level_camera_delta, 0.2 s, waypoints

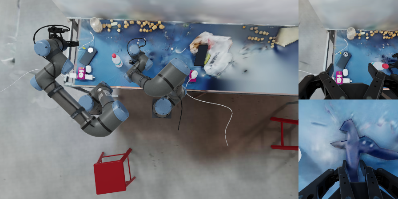R -133 1520 479, 0 100 1, 98 0 19, 38. L -531 1111 491, 3 88 48, 100 -2 -3, 88. Camera 1540, -2 99 11, 100 2 0

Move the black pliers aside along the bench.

R501490499500500500463
